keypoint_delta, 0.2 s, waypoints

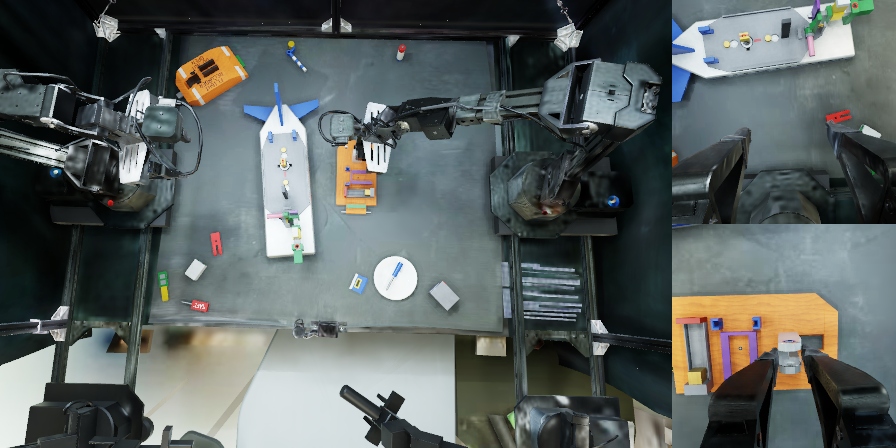R 54 913 335, -38 92 1, 3 0 100, 18. L -277 707 252, 48 88 -2, -3 -1 -100, 60. Camera 963, 0 98 18, 100 0 0

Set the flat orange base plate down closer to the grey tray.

R500501500499500481500500519 L500500500500500496500500505
